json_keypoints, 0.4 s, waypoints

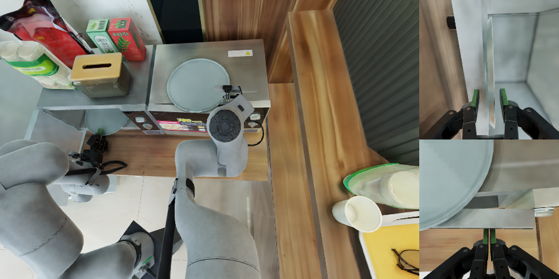R 640 160 278, 40 24 -88, 51 -86 0, 1. L 324 720 69, 88 47 -3, 3 2 100, 32. Camera 366 -9 956, 24 25 -94, 55 -83 -8
{"right": {"points": [592.3, 130.9, 384.5, 635.0, 169.1, 278.5, 645.9, 150.7, 278.4]}, "left": {"points": [218.1, 663.2, 73.5, 324.5, 720.4, 95.5, 322.9, 719.5, 43.3]}}

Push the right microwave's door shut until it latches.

{"right": {"points": [630.3, 155.7, 381.9, 674.5, 192.3, 275.9, 684.9, 173.4, 276.0]}, "left": {"points": [218.0, 663.3, 73.5, 324.5, 720.4, 95.5, 322.9, 719.6, 43.3]}}
